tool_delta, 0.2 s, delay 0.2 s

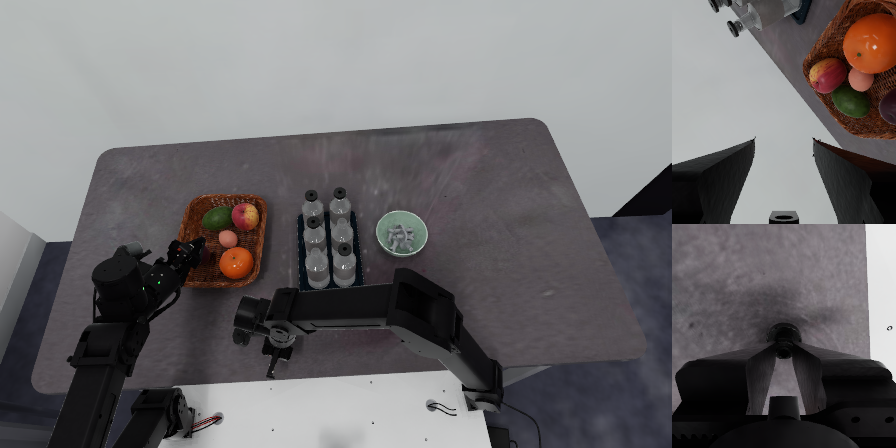R -135 896 224, -17 98 4, -24 0 -97, 13. L -284 685 355, 30 42 86, -59 78 -17, 50. Camera 920, -1 86 51, 100 1 0

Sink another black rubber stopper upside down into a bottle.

R499499491500497501487 L509496500504502498501
